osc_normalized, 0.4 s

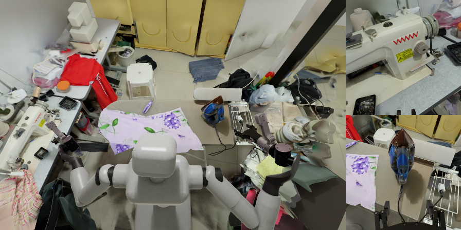R 257 -432 440, 73 32 -60, 39 -92 0, 71. L 318 734 119, 39 74 -55, 81 -55 -17, 21. Camera -147 -47 1327, 48 -1 -88, 1 -100 2

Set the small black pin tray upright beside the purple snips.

[0.000, 0.000, 0.000, 0.000, 0.000, 0.000, -1.00, -0.324, 0.327, -0.276, 0.025, 0.097, 0.146, 0.42]
